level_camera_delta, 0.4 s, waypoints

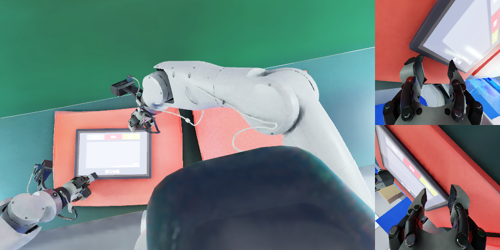R -161 911 139, -45 84 -30, 66 54 53, 44. L -305 915 -38, 35 89 31, 61 -46 65, 44. Camera 958, 0 99 15, 100 0 0

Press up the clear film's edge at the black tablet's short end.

R500499498500500500501 L500500500500500500501
